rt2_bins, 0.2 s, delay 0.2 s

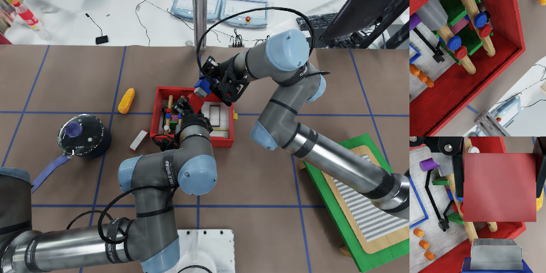R 589 -40 254, 34 51 -79, 34 72 61, 50. L 503 12 243, 83 7 -55, 34 72 61, 50. Camera 188 -20 788, 36 -1 -93, 0 -100 1

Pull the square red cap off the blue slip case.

0 128 128 128 128 128 128 225 119 151 111 115 134 135 227
